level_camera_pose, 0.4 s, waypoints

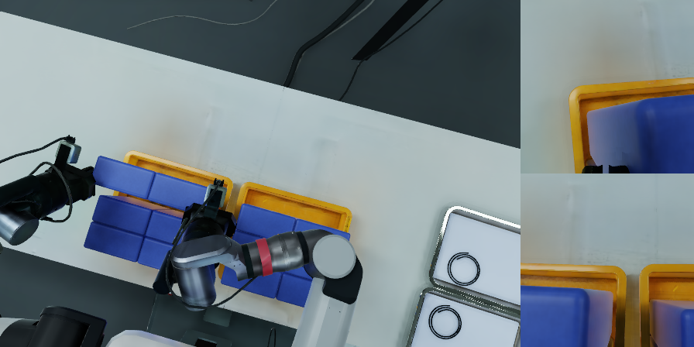R -119 973 -3, 5 86 50, 97 9 -24, 0. L -425 986 85, 34 85 41, 91 -19 -37, 0. Camera 1269, -1 100 8, 100 1 0
R470743249505586550597509476000 L394747271534585541591481463000

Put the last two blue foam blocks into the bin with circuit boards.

R467743248502586551597510479000 L395746270536584540590480462000
